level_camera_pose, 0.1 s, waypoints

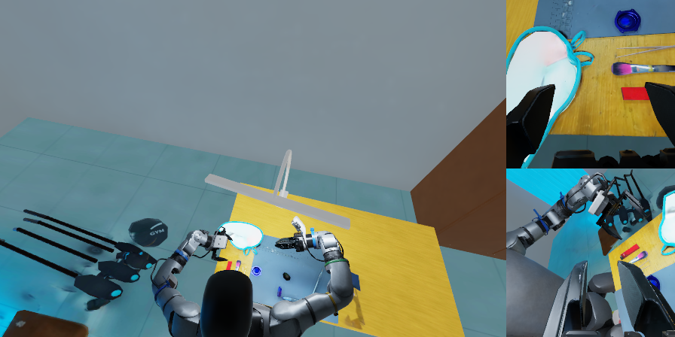R 108 841 311, -96 28 0, 23 77 60, 28. L -92 998 344, 74 67 -5, -18 13 -98, 82. Camera 1079, 1 78 62, 100 -2 0
R527710328404528500523577560028 L477750336574567495482513402082

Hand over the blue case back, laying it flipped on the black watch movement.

R527710328404529500523576561028 L489753331563575482453519413082
